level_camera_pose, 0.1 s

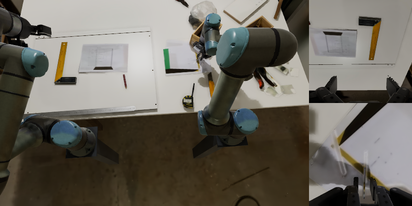R 283 1099 731, 0 100 0, -72 0 69, 23. L -479 686 565, -3 88 48, -100 0 -6, 88. Camera 1115, 0 93 36, 100 0 0
R571775433500600500428500569023 L380672391497588548400500494088

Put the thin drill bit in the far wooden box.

R571775433500600500428500570022
